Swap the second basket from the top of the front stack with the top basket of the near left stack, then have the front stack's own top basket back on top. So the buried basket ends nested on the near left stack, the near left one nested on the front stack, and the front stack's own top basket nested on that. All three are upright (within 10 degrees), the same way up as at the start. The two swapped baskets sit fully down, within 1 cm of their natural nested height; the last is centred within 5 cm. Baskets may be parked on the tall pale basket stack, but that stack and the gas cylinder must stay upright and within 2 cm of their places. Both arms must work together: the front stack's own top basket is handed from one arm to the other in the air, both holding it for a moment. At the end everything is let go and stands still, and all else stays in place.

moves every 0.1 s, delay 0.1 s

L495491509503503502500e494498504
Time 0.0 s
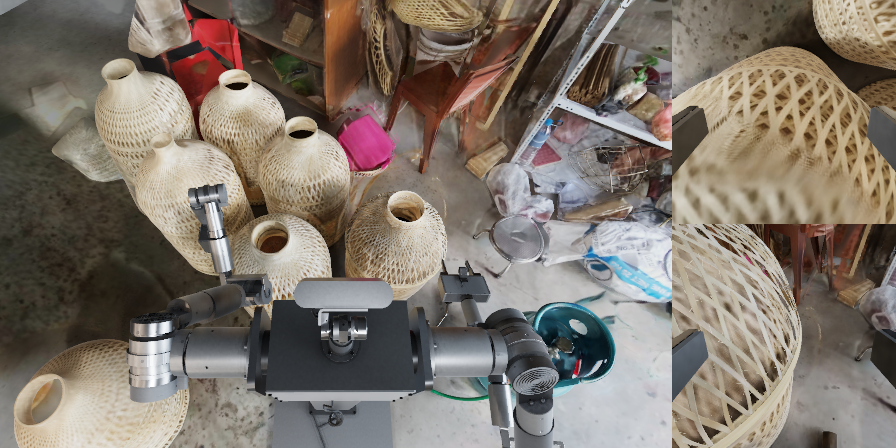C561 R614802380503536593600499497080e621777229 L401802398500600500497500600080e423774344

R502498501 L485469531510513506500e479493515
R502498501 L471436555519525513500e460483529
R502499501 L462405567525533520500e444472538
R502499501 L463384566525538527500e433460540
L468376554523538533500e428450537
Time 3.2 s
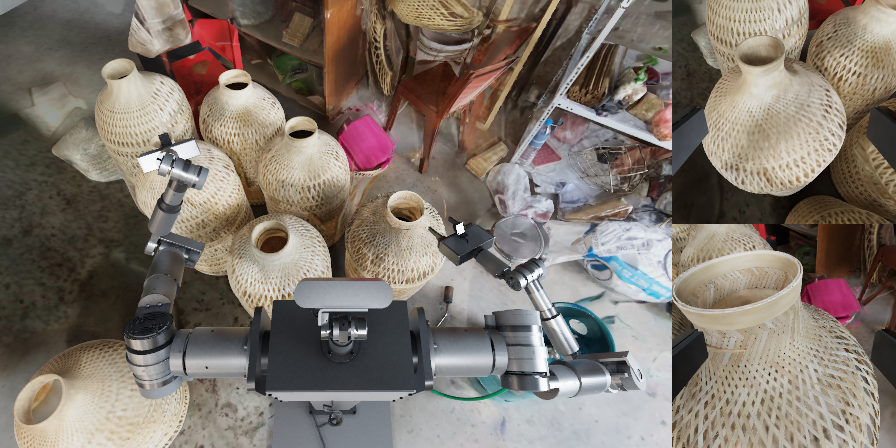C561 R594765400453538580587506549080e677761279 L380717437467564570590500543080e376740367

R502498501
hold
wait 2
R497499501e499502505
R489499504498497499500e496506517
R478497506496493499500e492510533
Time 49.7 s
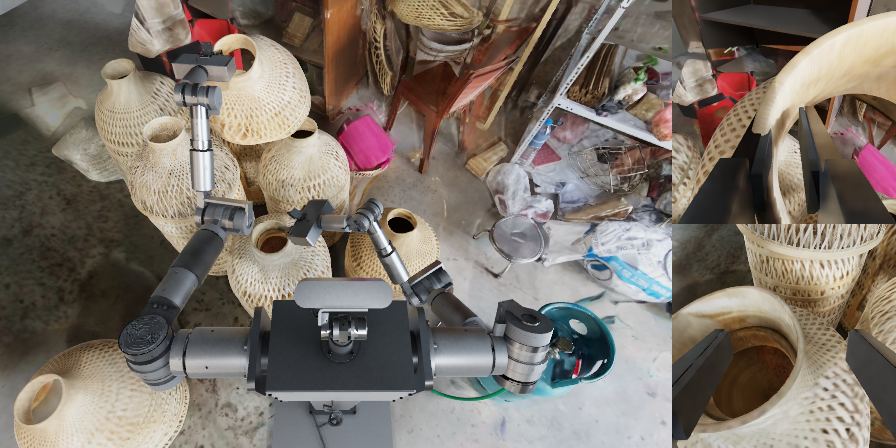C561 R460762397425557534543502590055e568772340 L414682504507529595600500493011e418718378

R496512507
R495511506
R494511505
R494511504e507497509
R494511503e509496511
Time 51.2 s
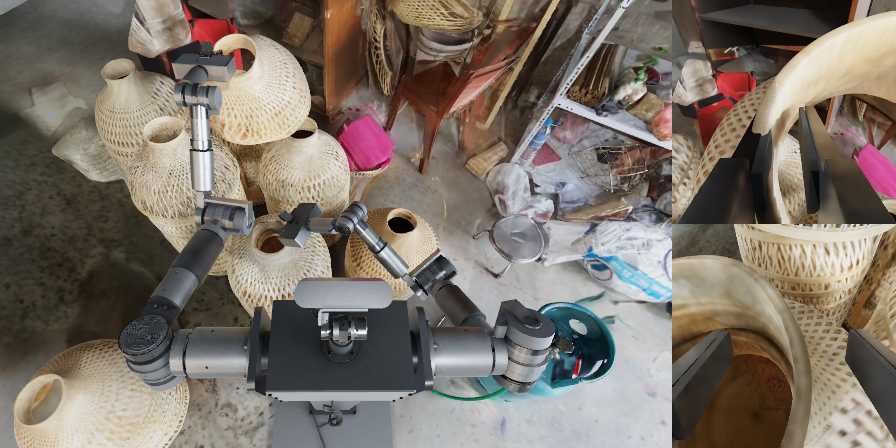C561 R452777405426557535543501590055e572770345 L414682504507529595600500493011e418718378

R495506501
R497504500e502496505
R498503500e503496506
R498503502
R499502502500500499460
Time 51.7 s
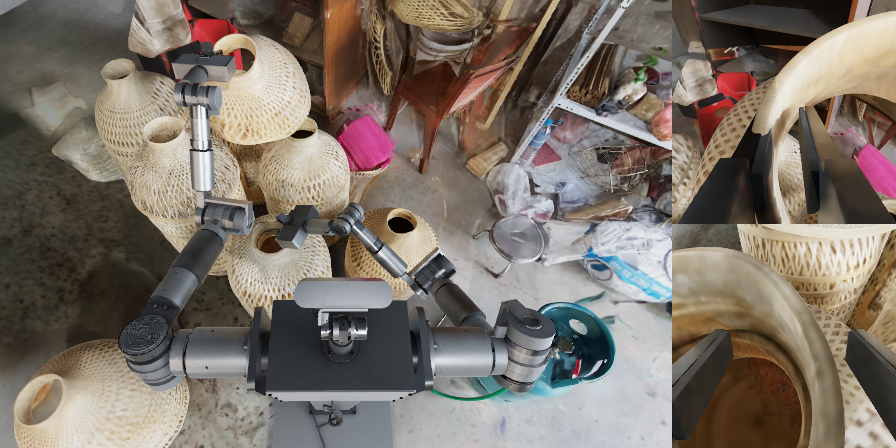C561 R450780405426557535543501590055e572769346 L414682504507529595600500493011e418718378

R500501500500500499460
R500499500500500500465
R500499500500500500481
R500500500500500500485
R500500500500500500485
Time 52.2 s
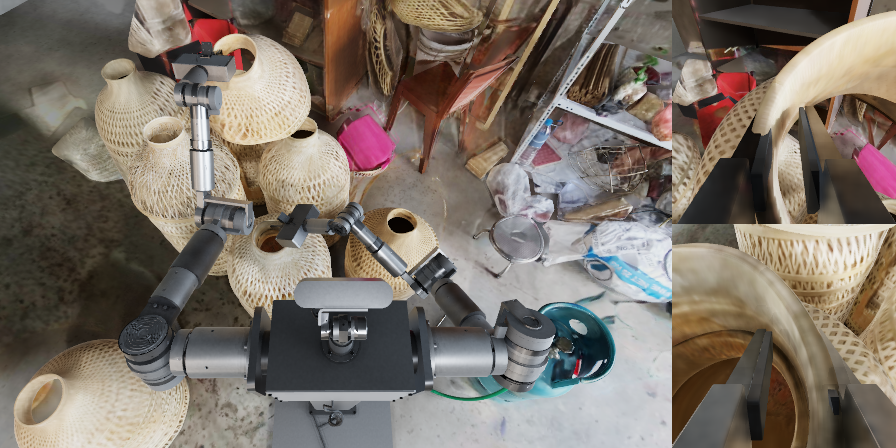C561 R450780405426558535543501590016e572768347 L414682504507529595600500493011e418718378

R500500500500500500485
R500498500
R500496500
R499492500
R499488500
R500486500
R500486500
R499492500
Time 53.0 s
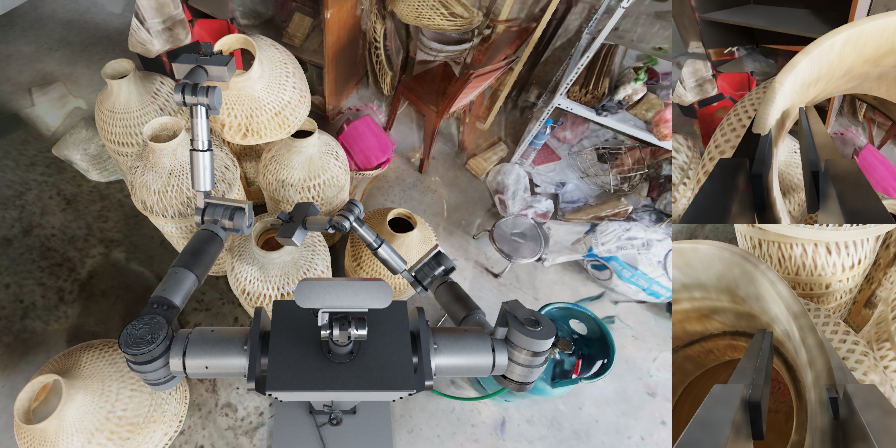C561 R451776405427559535543500590015e571767348 L414682504507529595600500493011e418718378

R499497500
hold
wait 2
R504495502e502500501
R515484506499501501490e507499504
R530468512499503503490e514498508
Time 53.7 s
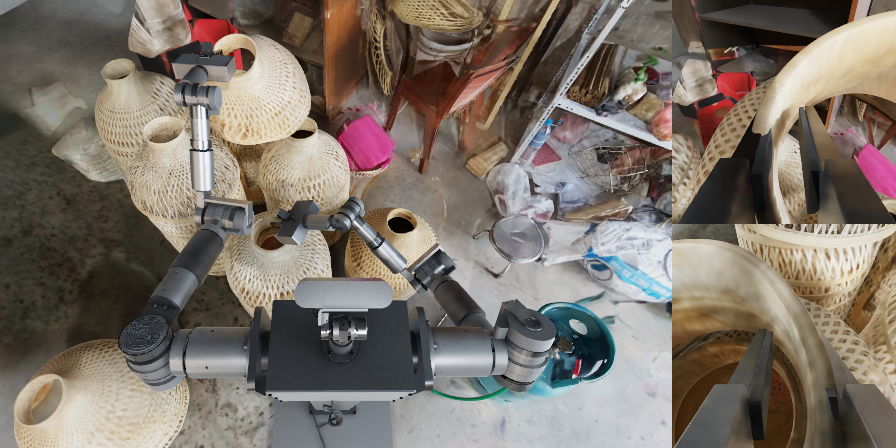C561 R451773405427559534543501590015e572766349 L414682504507529595600500493011e418718378

R546454516499504503490e521496512
R561443518499505503490e526492516
R574435518500506504490e530491517
R587432514502507503490e535489517
R597434509504508502490e538487518
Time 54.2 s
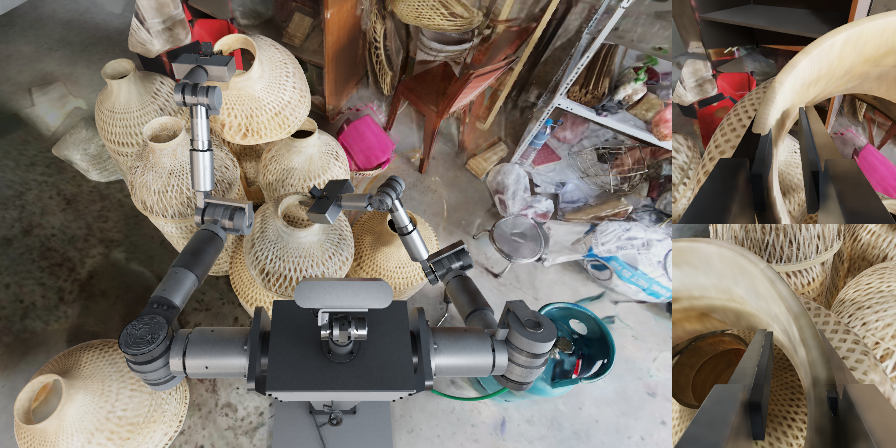C561 R486742412427555540551505586015e586762356 L414682504507529595600500493011e418718378

R603436503507509501490e540486516
R604446497508511500490e540485514
R600455492508512499490e540484512
R592464487508512498490e537484510
R581474486508512497490e533485507
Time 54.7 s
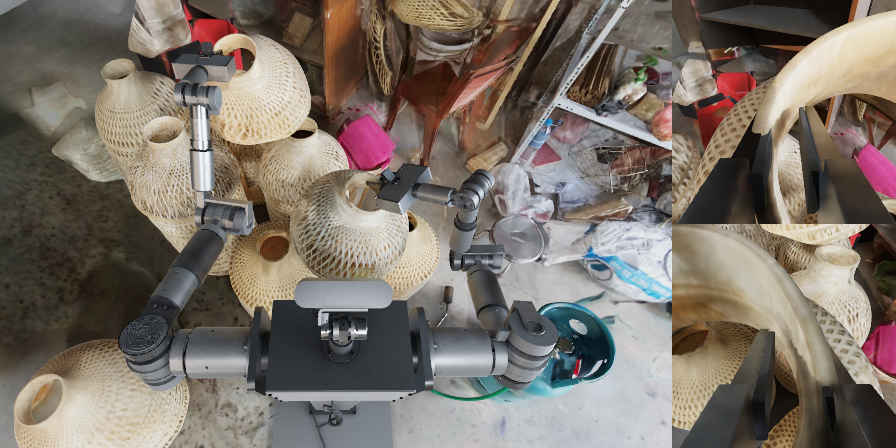C561 R538716407437551559565495575013e604755363 L414682504507529595600500493011e418718378

R566481486507511498490e527487505
R548488489505509499490e520490503
R528494494503506499490e512494502
R511497498e505496501
R502499500
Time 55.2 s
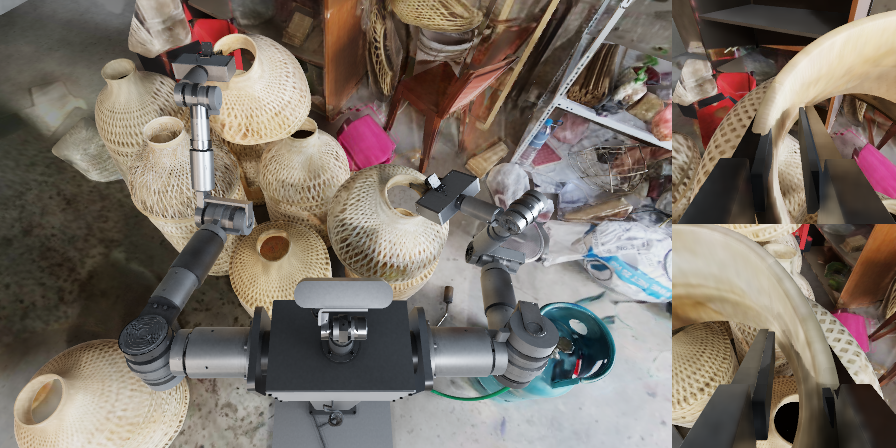C561 R559711402447548570575487565013e614751365 L414682504507529595600500493011e418718378

hold
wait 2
R500504504499499500490e501504498
R500515516497498500490e502516490
R502534531495498500490e504532478
R506556543494498500490e506545466
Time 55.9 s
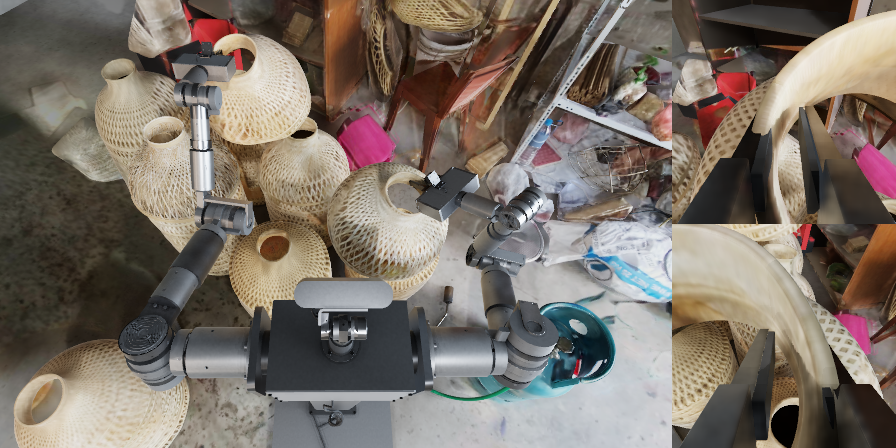C561 R559714407445548568573488567013e615755361 L414682504507529595600500493011e418718378

R512579549492499499490e507551456
R519599547490501497490e508550450
R524611538491502495490e508545447
R526610524492502494490e507538448
R523595511493502494490e505528457
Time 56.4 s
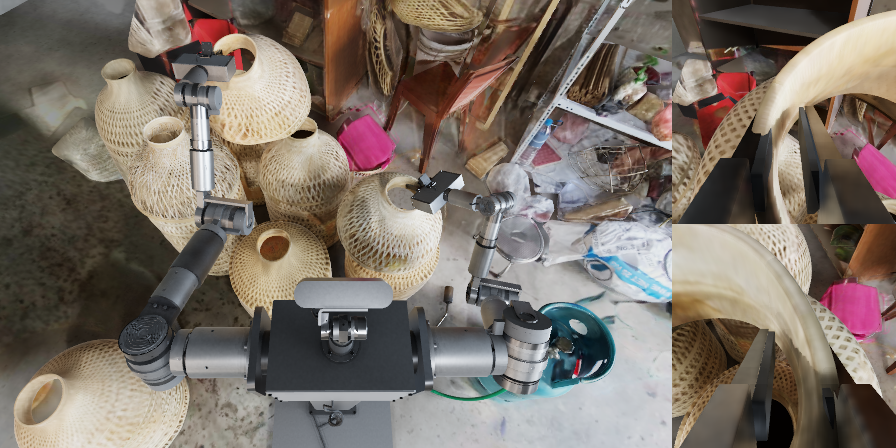C561 R570763433449559563573491568013e618778339 L414682504507529595600500493011e418718378

R515562502495501496490e503516473
R506526499497500499490e501506489
R501506499
hold
hold
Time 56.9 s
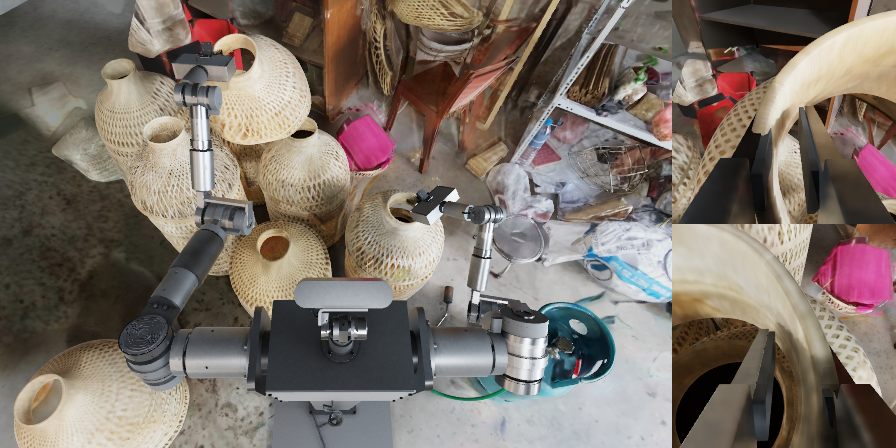C561 R574779433452564560573491568013e619784329 L414682504507529595600500493011e418718378

hold
L505501499499501500490e501500500
L520503495498505501490e502500500
L539507489496511501490e504500500
L556510481493516501490e505499500
L570511472492521503490e507498500
L580512462492525504490e509499499
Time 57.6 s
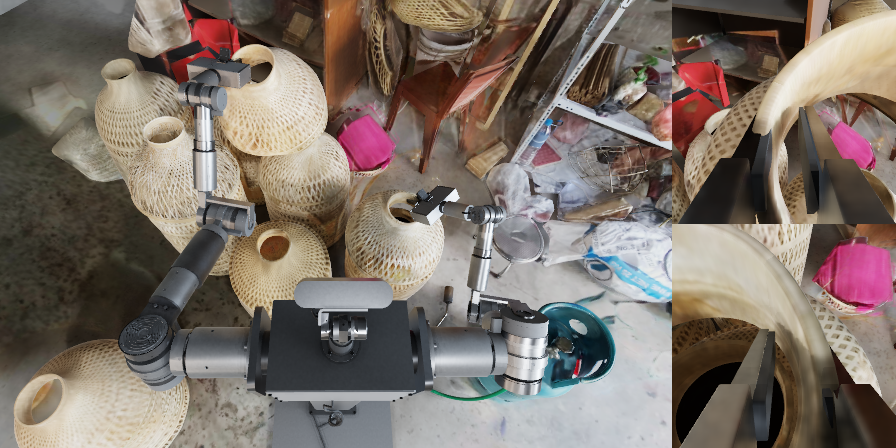C561 R574779433452564560573491568013e619784329 L437686496528539587595501469011e420718378

L586513450492528505490e509499499
L585514440493530508490e509500499
L579515432494531509490e510499499
L570515427495532510490e510499499
L558514427496531510490e509498499
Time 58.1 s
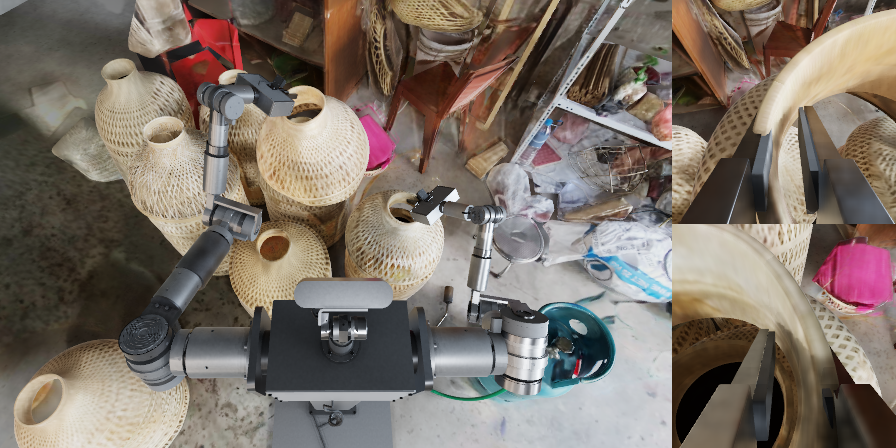C561 R574779433452564560573491568013e619784329 L481695462563557553562505422011e424717378

L545513431497528509490e508498499
L532511442499523508490e507499499
L521509456500517506490e505500499
L511505475500510504490e503500500
L504502492500503502490e501499500
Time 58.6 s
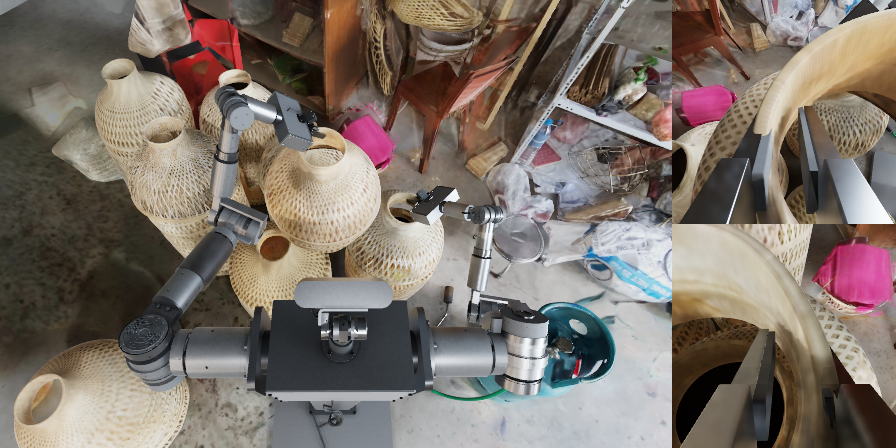C561 R574779433452564560573491568013e619784329 L497700435570567526527509404011e427716377

hold
hold
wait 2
L495506498500502500490e500506499
L482521495499505498490e499522496
L467542491497508496490e498541491
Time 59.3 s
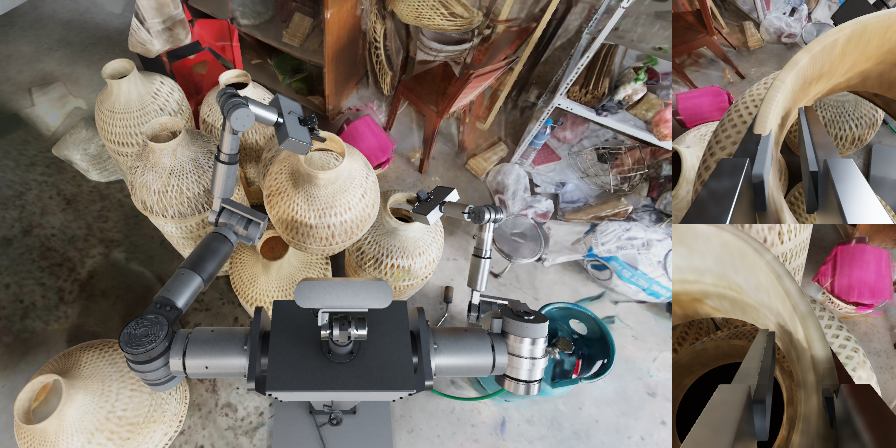C561 R574779433452564560573491568013e619784329 L494703433571567523523509403011e427722375

L453562486496509495490e498555484
L443576479496509494490e499564477
L438585470496508493490e500566469
L440588462496506494490e500563465
L448580458496504495490e501554464
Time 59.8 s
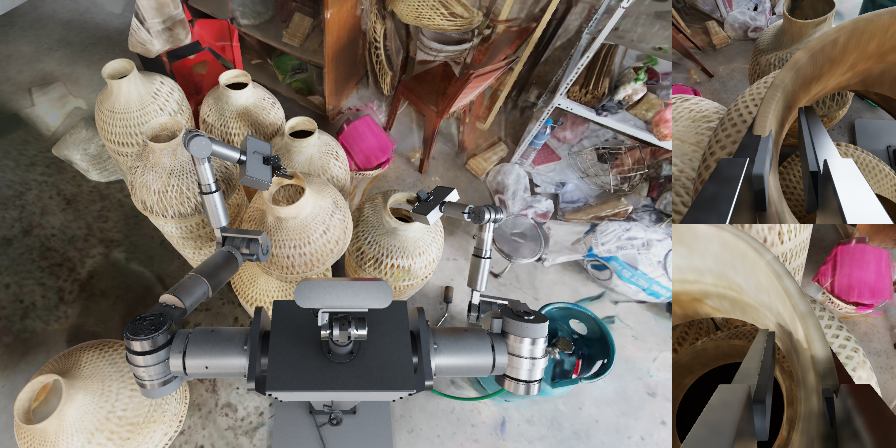C561 R574779433452564560573491568013e619784329 L464742420580560507506504400011e427748365

L460564461497503496490e501540469
L477539474498501498490e501524480
L492515490e500510492
L499503498
hold
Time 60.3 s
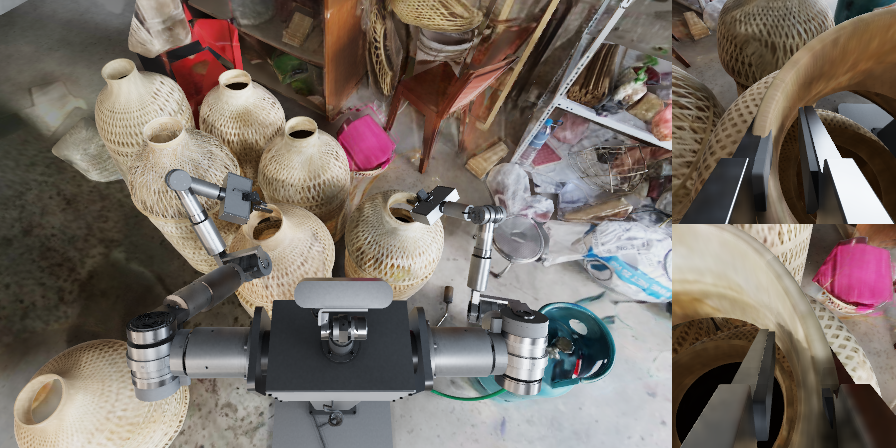C561 R574779433452564560573491568013e619784329 L453759409581558503504501400011e427763355

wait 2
R500505500 L500504500
R500510500 L500508500
R500512500 L499510500e482514493
R500500500 L500500500
R500500500 L500500500500500500490
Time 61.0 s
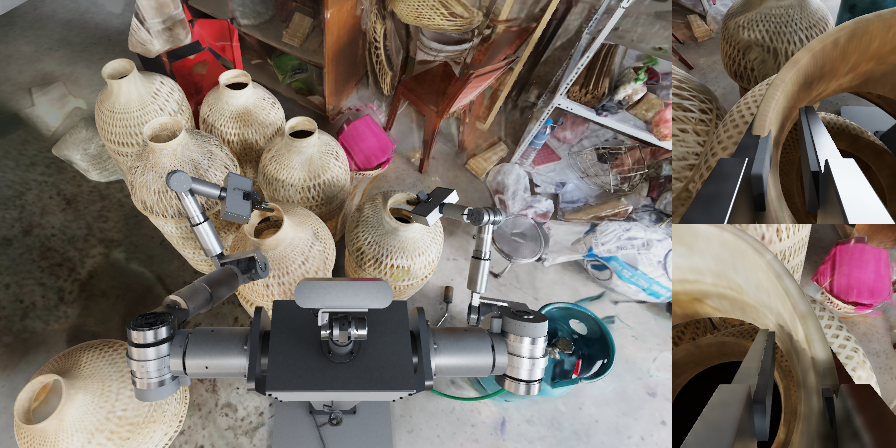C561 R574782433452564560573492568013e619785328 L452761409581558503504499400011e424764354

L504499503
R500502500
hold
hold
R500505500 L499504500500500501490
R500509499 L498509500501500503490
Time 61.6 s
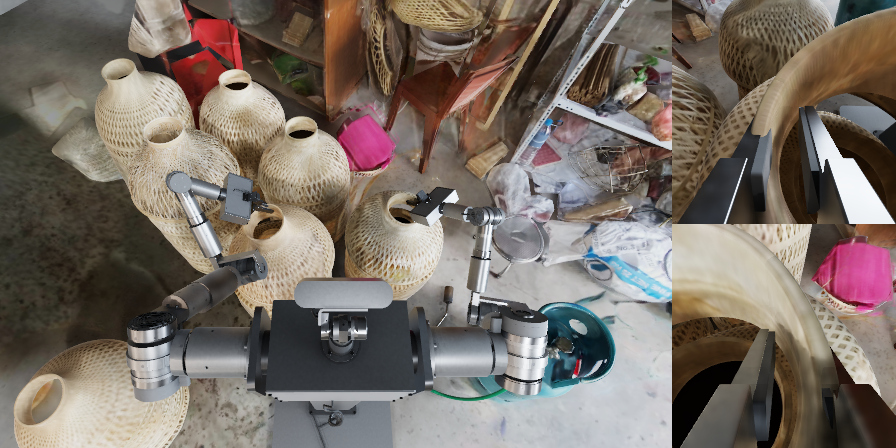C561 R574782434452564560573491568013e619785327 L453761409582557504504501400011e422766353

R499511498 L498511499501501503490e479512493
R499512499 L498511499501501503490e473514492
R500512499 L494514499500500505490
R500511499 L497512500500500504490
R500510499 L499509500e479509493
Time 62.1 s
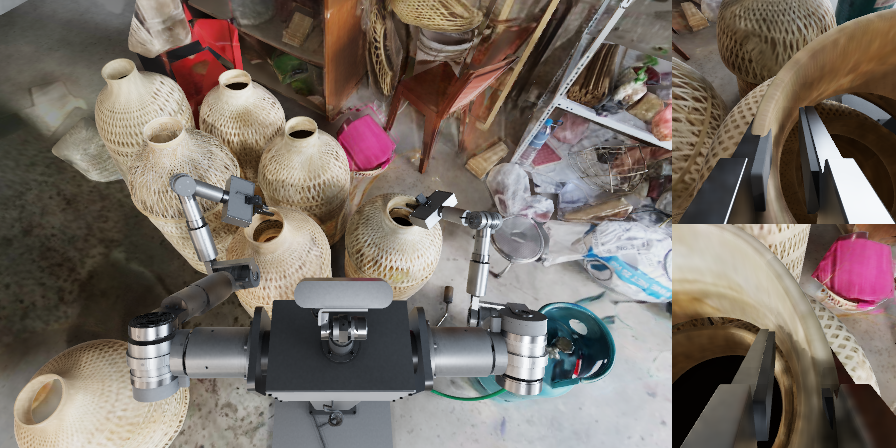C561 R574787434452564561573491568013e619787325 L453765409579562504503503400011e416770351

R499509500 L500508499501500502490e475509493
R499506500 L496509499
R499504499 L498506499
R499503500500500500520 L500502500500500501521
R500501500500500500520 L500500500500500501521e491501500
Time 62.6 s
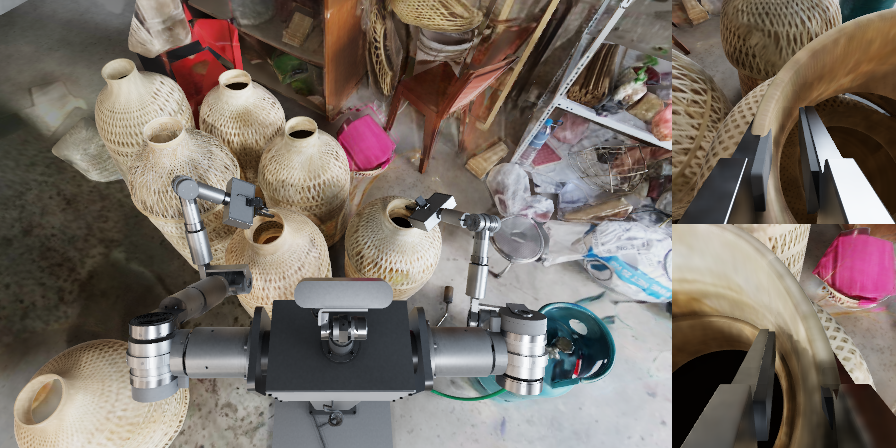C561 R574790434452563561573491568023e619787323 L453769409577564505503504400021e409772349

R500500499500500500509 L500500500500500500510e491501499
R500500500 L498502500
hold
hold
R500495499 L499494500
R501489498 L498489500
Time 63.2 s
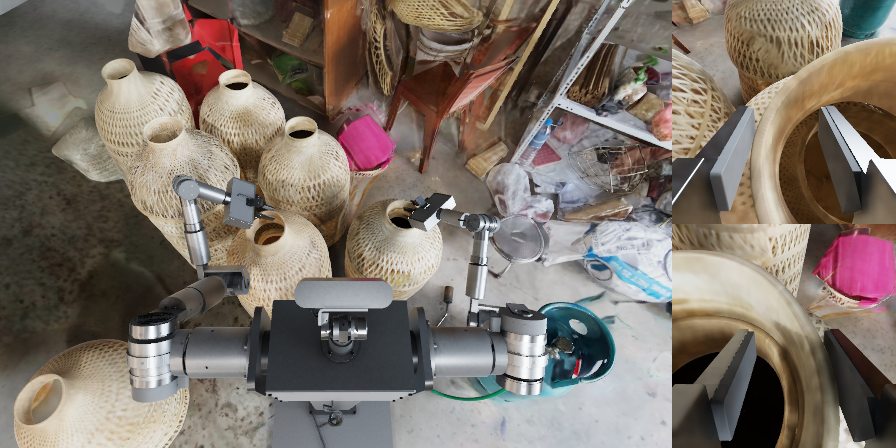C561 R574790433452564560573491567032e619787323 L453768409577564505503504400031e407772350

R502487498 L497486501
R503485499 L496486501e486494506
R503486498501500500540 L495486500500500500540e483494505
R504486497501500500540 L493488500500500501540
R503492498500500500528 L496493501501500500529
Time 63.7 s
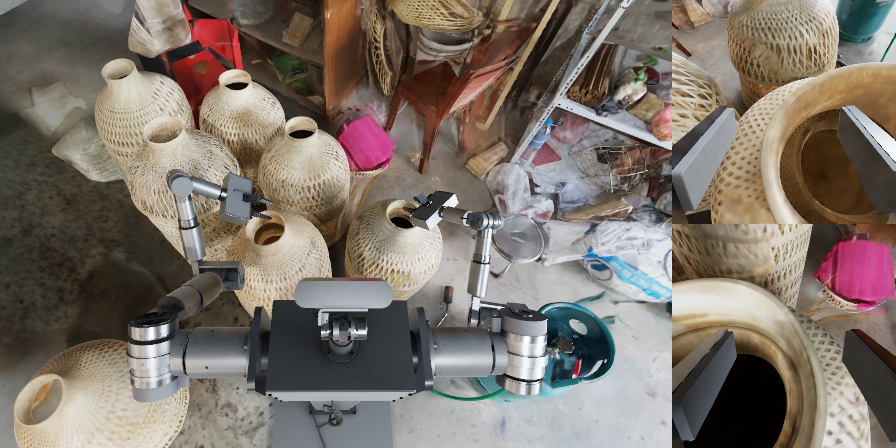C561 R575784432452563560573491568072e620786325 L451761409577564505503503400071e403769352

R503492498500500500508 L495493500501500500509
R504490495 L493490500
R506489494 L491489501e485494504
R507490493 L489490500e482495503
R508492492 L486493500
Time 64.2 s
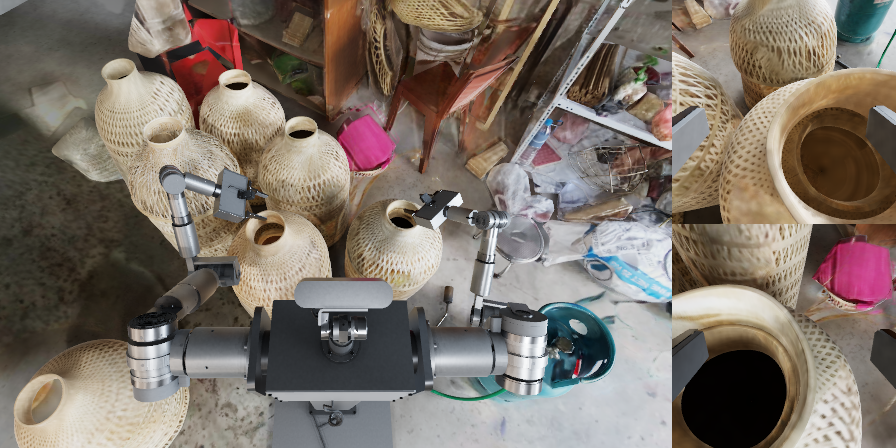C561 R577779429451563560573491568080e622785326 L447756409577564505503504400079e400767355

R508493491 L487493500
R508493492 L488493500
R509493492 L488493500
R505496495 L493496500e487497500
R502500499 L498498501e490499499
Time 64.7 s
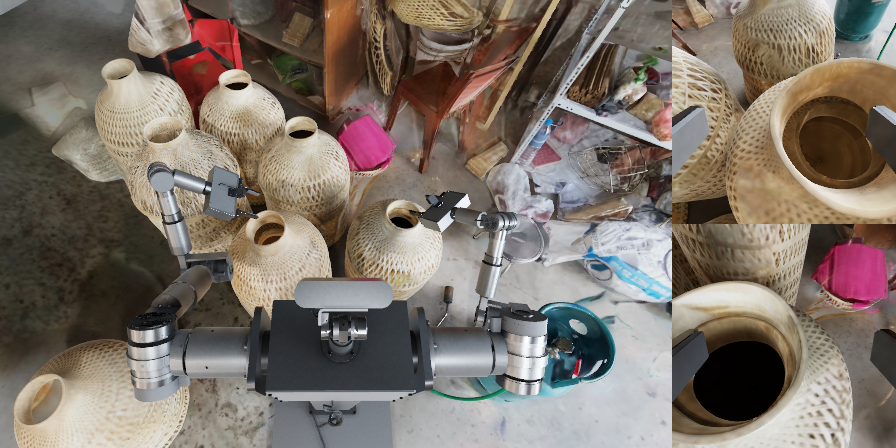C561 R581775425451563561573491568080e624785325 L442753409577564505503505400079e395764356

hold
hold
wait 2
L490499509499494502500e495497501
L462492532498478506500e482490504
L427478554499460509500e467480507
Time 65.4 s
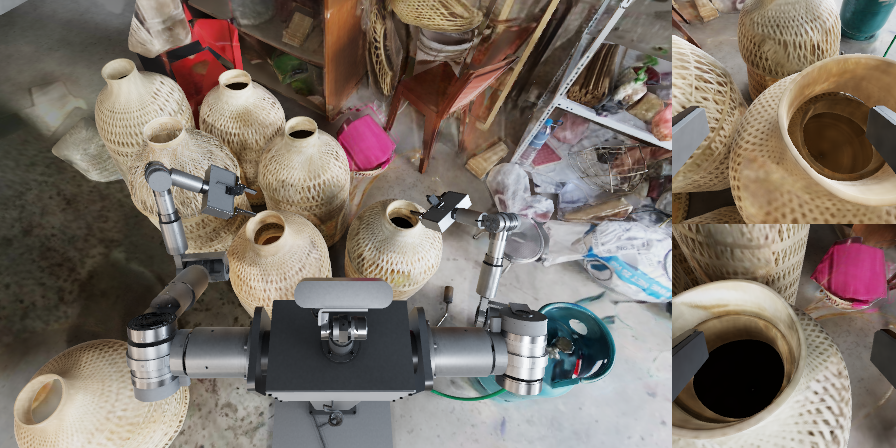C561 R581775425452563560573491568080e625785325 L435752415572567515518502402079e389761356

L398462562502449509500e458473508
L385449554505447507500e457470506
L397447536507455503500e463472503
L431460518507472501500e475482501
L473482505503490501500e489492500
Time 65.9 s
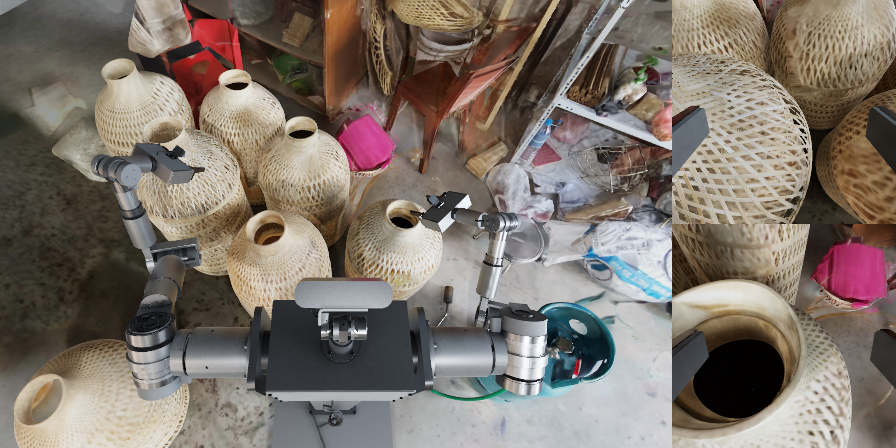C561 R581775425452563560573491568080e625785325 L385730439531569565584511447079e373751359

L495496500
hold
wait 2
L493498505501495499500e500500500
L475493517501483497500e498497501
L455486526502471494500e496493502
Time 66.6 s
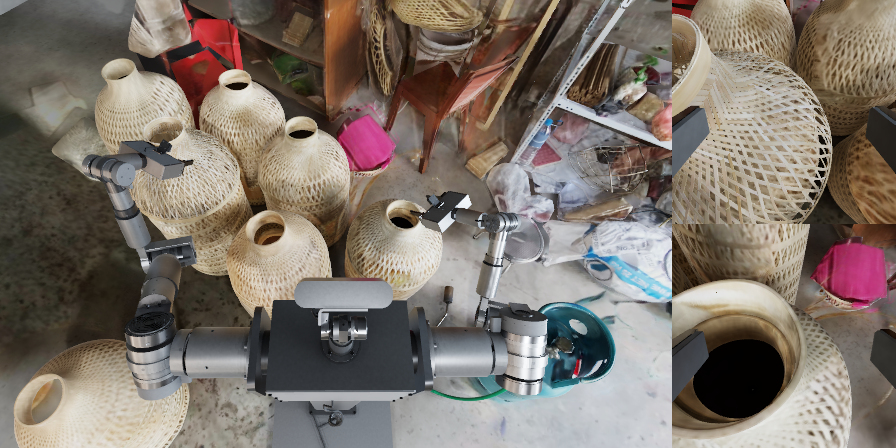C561 R581775425452563560573491568080e625785325 L379727442524567570591509460079e370748359

L441478528505464493500e495491503
L437473524508464494500e494491502
L445475516509470496500e495493502
L465483508506481498500e497495501
L488494503502494499500e498497501
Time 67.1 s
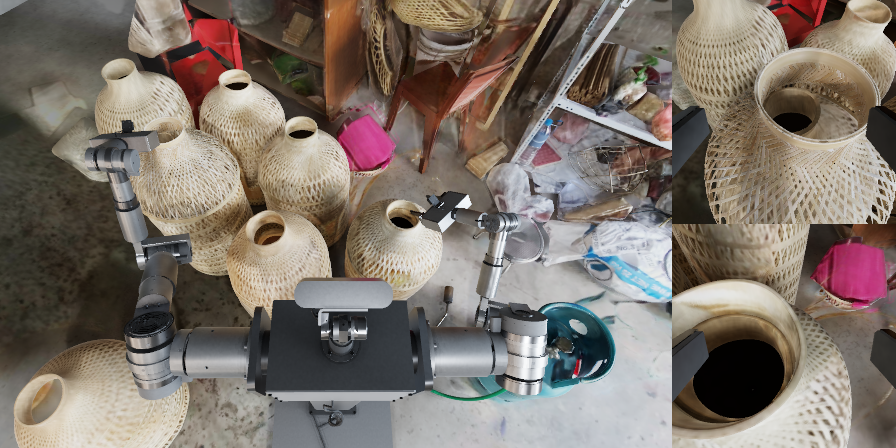C561 R581775425452563560573491568080e625785325 L351716453486557581599500517079e369745360

L498499500
hold
hold
hold
L498503504500500500474
L496507507500500500474
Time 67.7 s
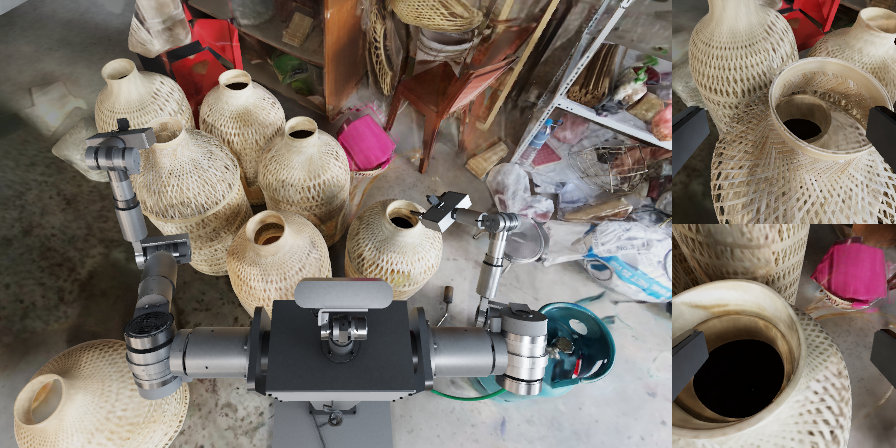C561 R581775425452563560573491568080e625785325 L350715454486557581598500517062e368745360

L496509508500500500492
L496510508
L496511508
L496510508
L496510507
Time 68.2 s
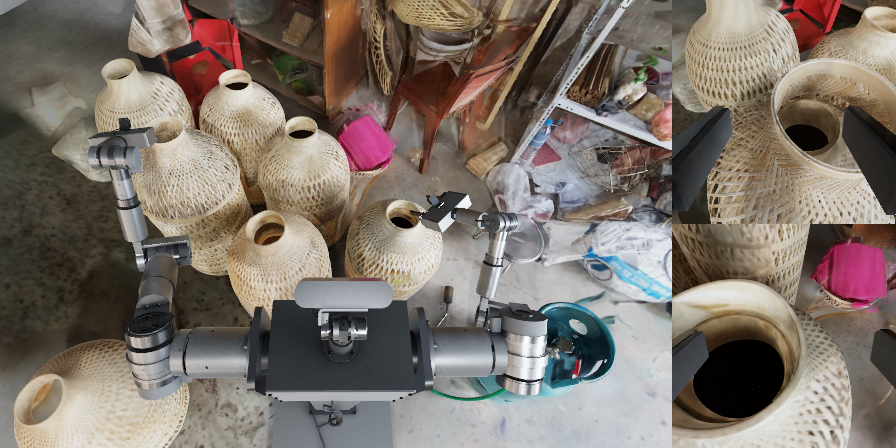C561 R581775425452563560573491568080e625785325 L348720458486556581599500517055e368747359

L497510507
L497510508
L497510508
L497510508
L497510508
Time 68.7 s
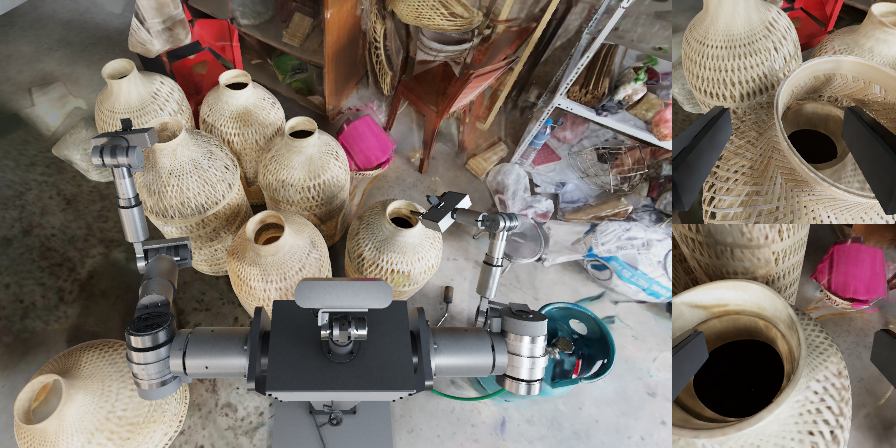C561 R581775425452563560573491568080e625785325 L346725463486556581598500517055e368748358

L497510508
L497510508
L498510508
L498509508
L498509508
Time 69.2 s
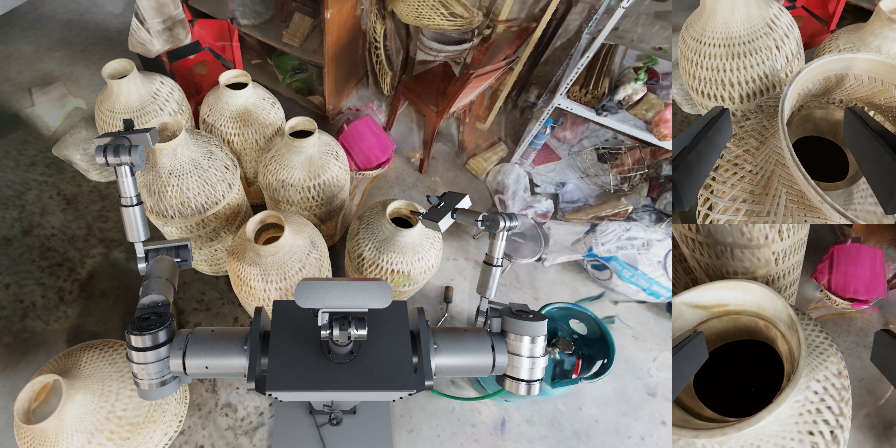C561 R581775425452563560573491568080e625785325 L344730467486556581598500518055e368749358

L498510508
L498510508
L499510508
L499510509
L499510509
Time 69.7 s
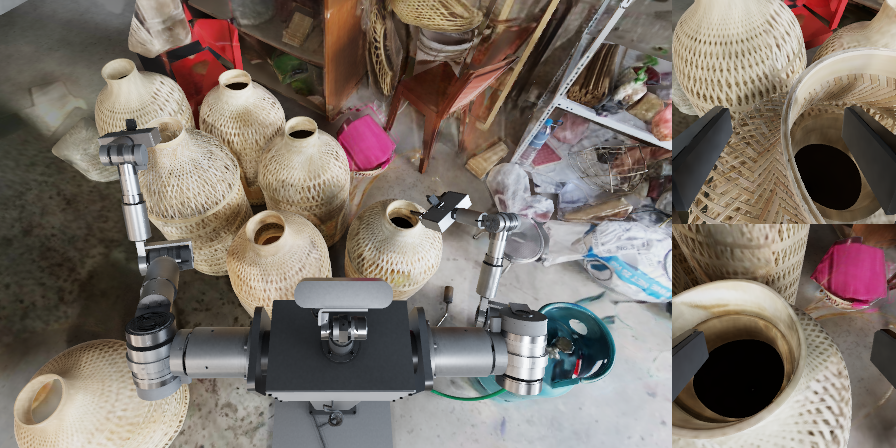C561 R581775425452563560573491568080e625785325 L343734471486556581598500518055e369750358

L499506504
L499505504
L499506506
L500506505
L500506505
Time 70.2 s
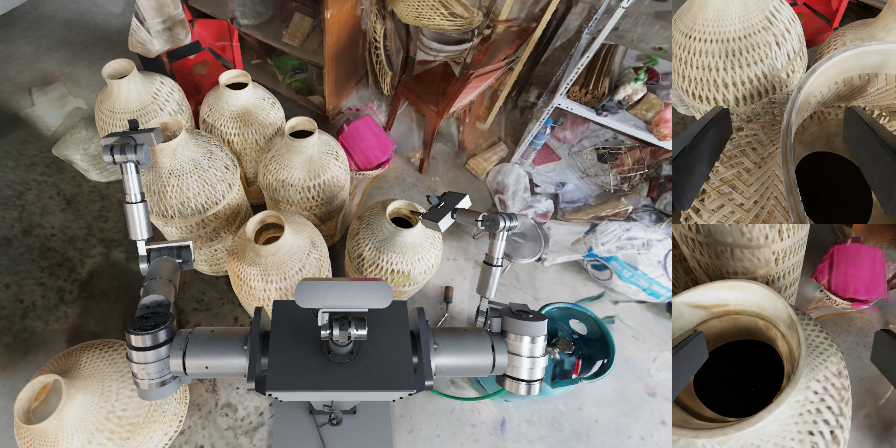C561 R581775425452563560573491568080e625785325 L342737474486556581598500518055e369750358

L499505505
L499503503
L500503502
L500503503
L500502502500500500460
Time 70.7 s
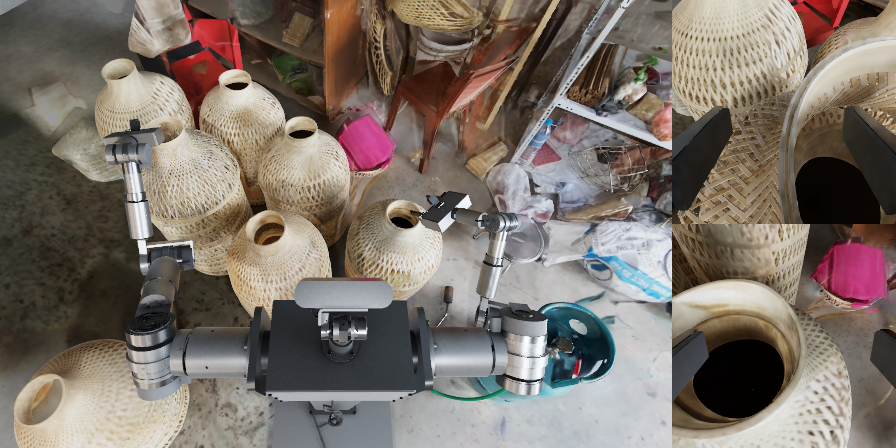C561 R581775425452563560573491568080e625785325 L342740477486557581598500518055e370750358

L500501500500500500460
L501500500500500500465
L501500500500501500479
L500500500500501500482
L499500500500500500482
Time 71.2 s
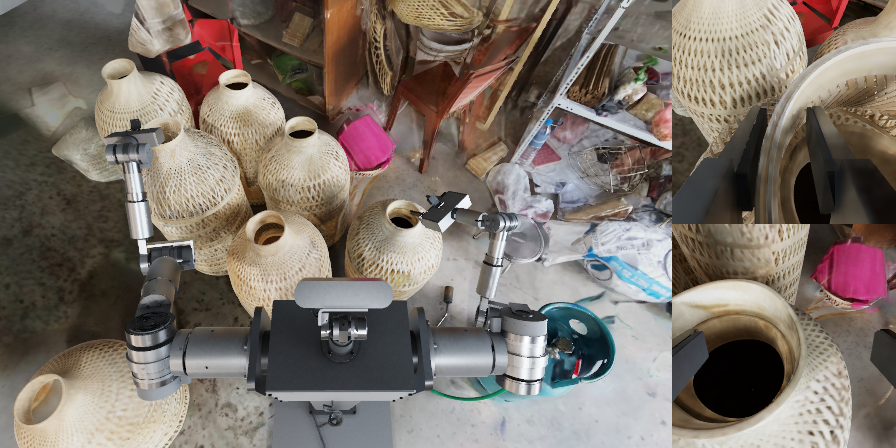C561 R581775425452563560573491568080e625785325 L342740477486556581598500517019e370750358

L500500500500500500482
L500498500
L500496500
L500492500
L500489500
L500486501
L500486501500500500487
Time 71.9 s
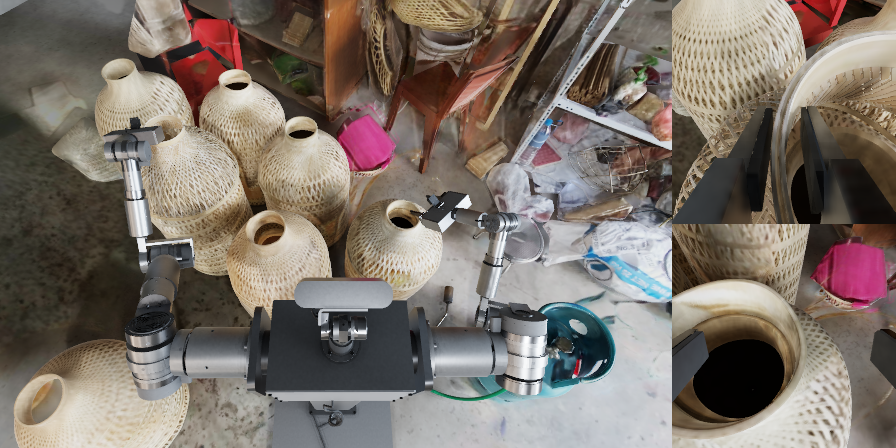C561 R581775425452563560573491568080e625785325 L342737477486557581599500517013e370748359

L500491500500500500487
L500496500500500500487
hold
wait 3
R496492501500499502500e498497506
R484471500500495506500e494490522
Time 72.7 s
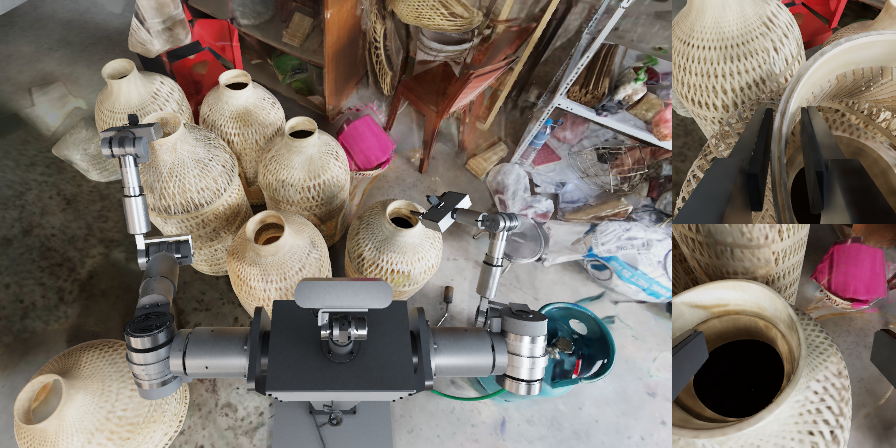C561 R580775424451563560572492568080e624782329 L342734477486557581599500517013e369746360

R470443498500490509500e490478541
R462419493500485511500e486465556
R460403483501480512500e483454563
R464398472503477510500e482445562
R471402463505476506500e482440557
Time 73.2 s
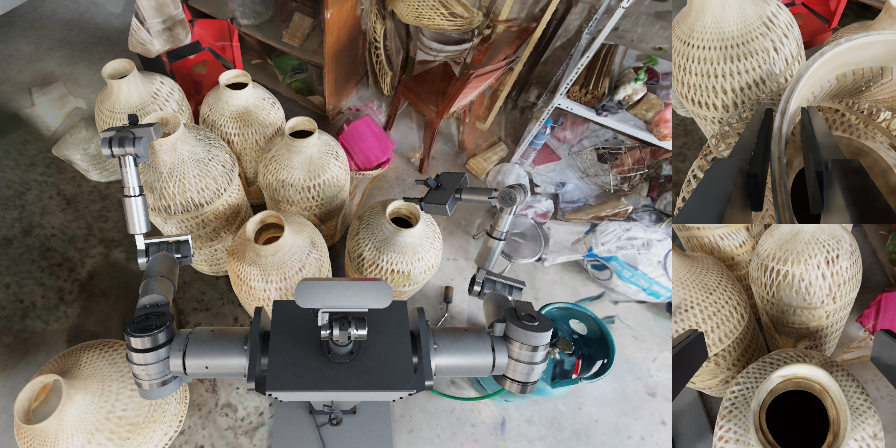C561 R562735416424552539548505587080e618767350 L342734477486557581599500517013e369746360

R480416460506478502500e484442546
R489436466506483500500e488451534
R495462478504489500500e492469519
R498484492502496500500e497488507
R499496499
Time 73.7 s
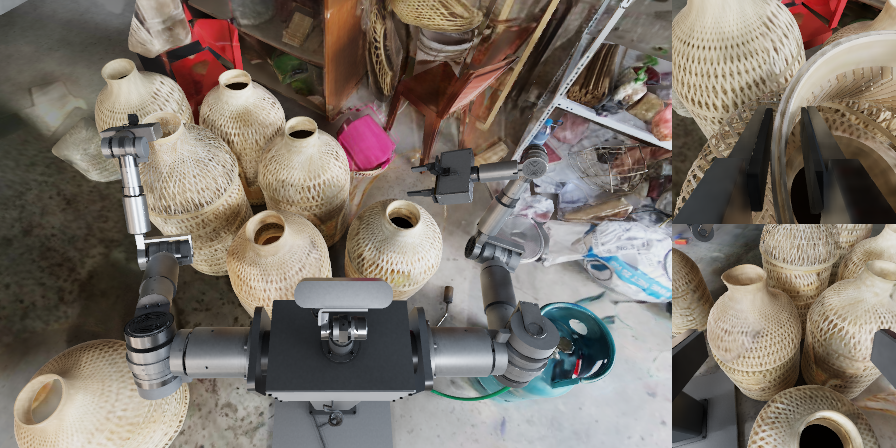C561 R556708401415549520523500597080e613747367 L342734477486557581599500517013e369746360

hold
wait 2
L499494499501499501490e503500501
L496476495503498503490e509497507
L494455489505496504490e518491513
L491439480507493504490e526486518
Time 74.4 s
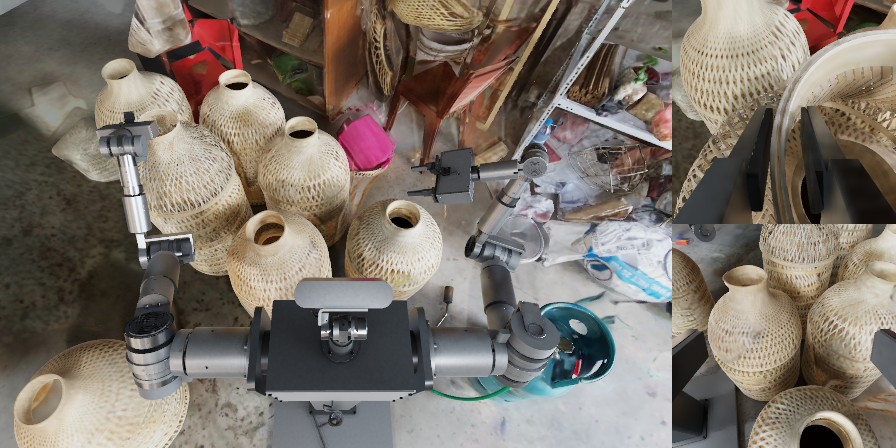C561 R556708401415549520523500597080e613746367 L340728475482555581598504520013e372744362

L488431470508491504490e533481521
L487433460508489502490e537477522
L488443451507488498490e539474521
L490457447505488495490e540472519
L494471448504489494490e538472516
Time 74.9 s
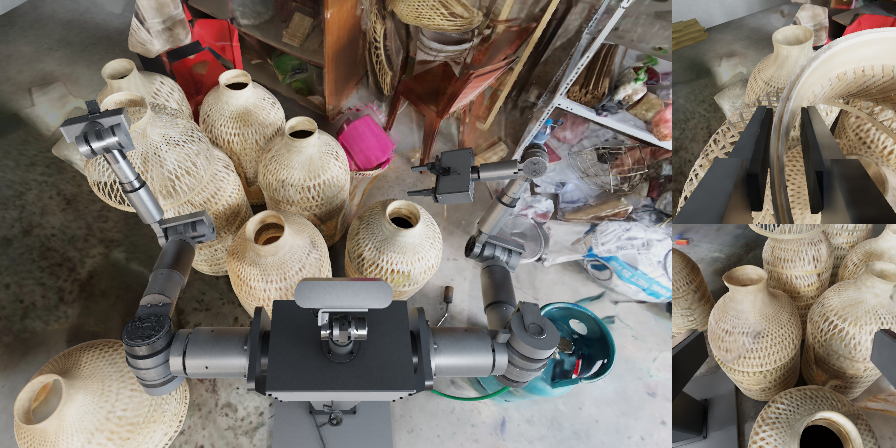C561 R556708401415549520523500597080e613746367 L330695450461545580591503542013e390733372

L500484455503492493490e533476511
L503493466501494493490e525480508
L503497480501497495490e515487504
L502498493e506495502
hold
